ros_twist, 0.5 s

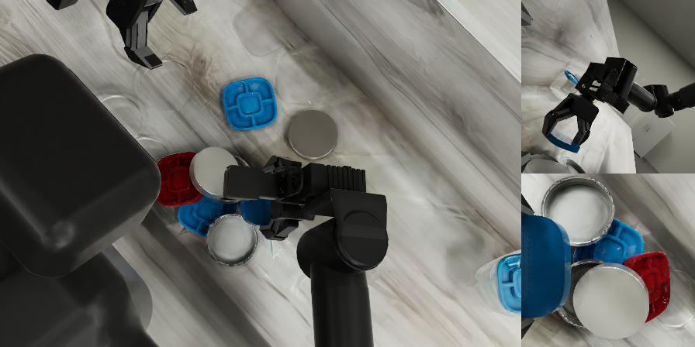R 255 -78 49, -26 29 -92, 72 69 1, 89. L 300 166 196, 0 -100 0, -71 0 -71, 107. Camera 145 -180 1201, 11 12 -99, 74 -68 0

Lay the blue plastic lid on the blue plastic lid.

right_twist: {linear: {x: 0.014, y: 0.019, z: 0.055}, angular: {x: 0.39, y: -0.41, z: 0.22}}
right_gripper: {position: 0.075}
left_twist: {linear: {x: 0.000, y: 0.000, z: 0.000}, angular: {x: 0.00, y: 0.00, z: 0.00}}
left_gripper: {position: 0.107}
